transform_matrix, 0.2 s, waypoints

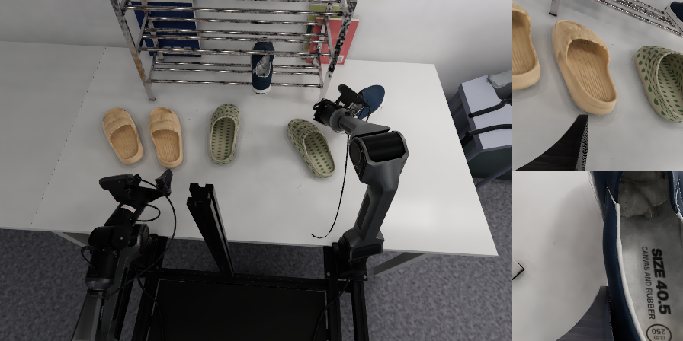R 437 -318 88, 47 -49 -73, -71 -70 1, 68. L 167 266 139, 91 -15 -38, 0 -93 36, 100. Camera -200 -24 892, 47 0 -88, 4 -100 2
right matrix: 0.519 -0.713 0.472 0.437 -0.514 -0.701 -0.494 -0.318 0.683 0.014 -0.730 0.088; gripper: 0.068
left matrix: 0.404 -0.002 0.915 0.167 0.332 -0.932 -0.148 0.266 0.853 0.364 -0.375 0.139; gripper: 0.100

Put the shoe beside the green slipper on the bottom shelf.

right matrix: 0.524 -0.686 0.505 0.433 -0.489 -0.727 -0.482 -0.313 0.698 0.005 -0.716 0.108; gripper: 0.028
